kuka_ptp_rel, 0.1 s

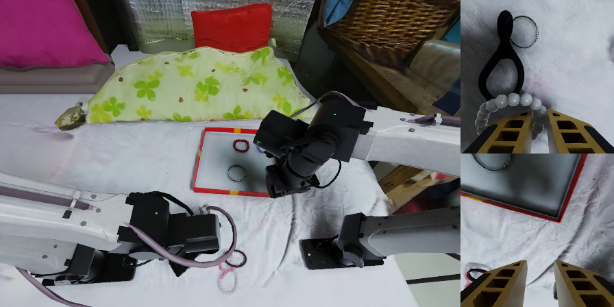R joints 54 70 55 -69 5 43, 131 -151 116, 12 3 -99, 18 -98 0, 25. L joints -87 81 38 -41 -4 -35, 25 88 15, 9 -10 -99, -79 -61 -1, 11. Camera -86 4 542, 62 -6 -78, -6 -100 4

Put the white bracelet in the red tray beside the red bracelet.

R: PTP_REL {A1 0.04, A2 0.09, A3 -0.02, A4 0.06, A5 0.00, A6 0.04}
R: GRIP(25.9)
L: PTP_REL {A1 0.20, A2 -2.57, A3 0.34, A4 -1.31, A5 0.09, A6 0.19}
L: GRIP(4.5)
